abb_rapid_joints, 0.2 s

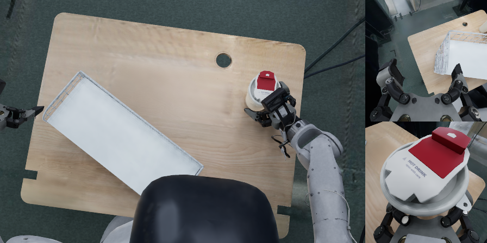R joints -75 -66 73 -66 -82 -36 -3, 480 -168 68, 64 64 -42, 71 -71 0, 121. L joints 103 -68 -135 -113 34 -48 -65, 353 441 291, 74 -31 -59, -38 -92 1, 121. Camera 174 21 1346, 15 2 -99, 14 -99 0
T_ROB_R: MoveAbsJ [-74.9,-66.0,73.1,-66.0,-81.7,-36.0,-2.8], vmax, fine, tool0;
T_ROB_R: g_MoveTo 120.6;
T_ROB_L: MoveAbsJ [102.8,-68.5,-135.0,-112.9,33.6,-47.9,-65.4], vmax, fine, tool0;
T_ROB_L: g_MoveTo 120.6;

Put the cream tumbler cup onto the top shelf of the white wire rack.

T_ROB_R: MoveAbsJ [-73.8,-66.9,72.5,-64.4,-82.3,-35.8,-3.3], vmax, fine, tool0;
